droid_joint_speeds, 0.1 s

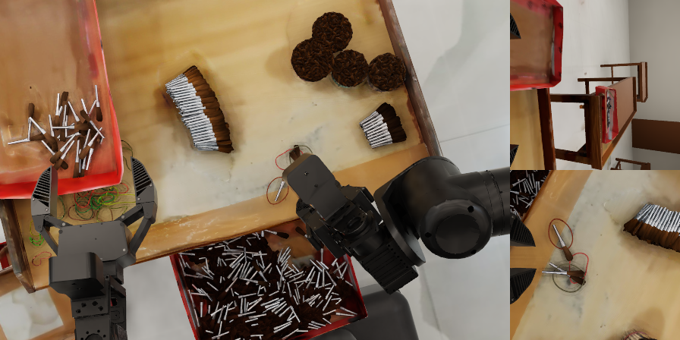R joints -78 -41 94 -125 -136 29 -72, 349 -35 61, 31 15 -94, 46 -89 1, 23. L joints 1 9 9 -157 15 77 -4, 476 233 225, 95 -13 -28, -14 -99 -2, 94. Camera 371 64 1062, 4 -2 -100, -26 -97 1

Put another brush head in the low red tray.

[-0.02, -0.07, 0.00, 0.01, 0.01, 0.07, 0.07, 0.75, 0.00, 0.00, 0.00, 0.00, 0.00, 0.00, 0.00, 0.00]
